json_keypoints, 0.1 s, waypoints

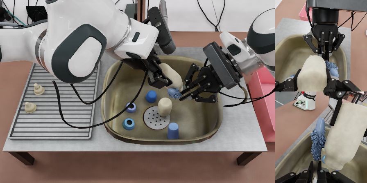R 378 -123 295, -16 73 -66, 87 42 25, 13. L 392 -62 374, 12 -58 -80, -98 -22 1, 51. Camera -1 7 873, 56 1 -83, 2 -100 0
{"right": {"points": [397.1, -210.5, 374.2, 363.6, -129.7, 290.4, 391.9, -115.9, 298.7]}, "left": {"points": [377.4, 7.3, 471.0, 357.3, -70.1, 374.7, 426.9, -54.7, 374.2]}}

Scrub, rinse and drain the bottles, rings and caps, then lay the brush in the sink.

{"right": {"points": [398.5, -208.0, 383.5, 371.7, -122.9, 302.7, 389.2, -114.7, 308.0]}, "left": {"points": [377.1, 6.4, 470.6, 377.1, -66.0, 373.6, 408.5, -59.0, 373.7]}}
